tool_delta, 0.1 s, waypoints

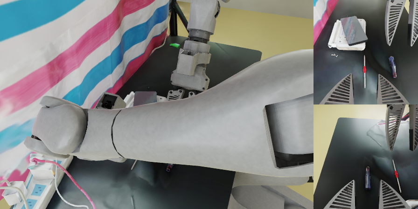R 59 569 581, -21 82 -54, -93 1 37, 52. L -76 574 513, 24 79 57, 93 -1 -38, 53. Camera 664, 0 64 77, 100 0 0

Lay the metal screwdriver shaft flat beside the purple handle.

done
